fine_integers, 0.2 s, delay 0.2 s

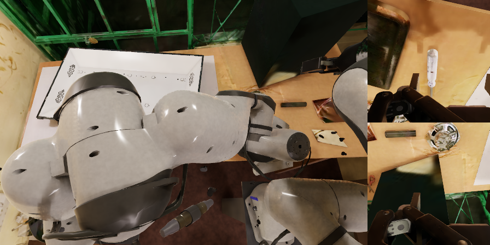R 344 -355 374, 45 3 -89, 1 100 4, 89. L 240 -230 54, 33 8 -94, -23 97 0, 89. Camera 3 1 833, 37 4 -93, 2 -100 -4
34379,-35537,37409,260,26690,500,8855,23971,-23008,5408,-3218,27759,623,8880

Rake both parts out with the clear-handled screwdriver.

34380,-35537,37410,260,26690,500,8856,23908,-22900,5493,4109,27760,1877,8150
